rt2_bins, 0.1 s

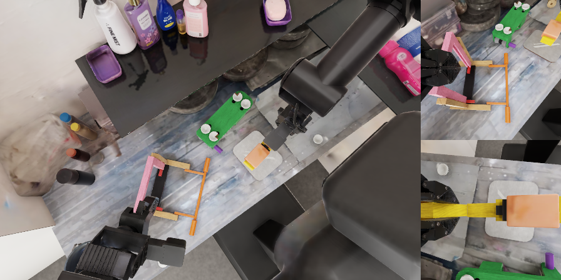R 232 -192 127, 1 -11 -99, 98 20 -1, 24. L 264 298 250, 29 -30 -91, -63 66 -42, 0. Camera 188 155 950, 18 -12 -98, -56 -83 0

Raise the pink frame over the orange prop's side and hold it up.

0 132 128 137 128 130 138 255 128 128 128 128 128 128 255
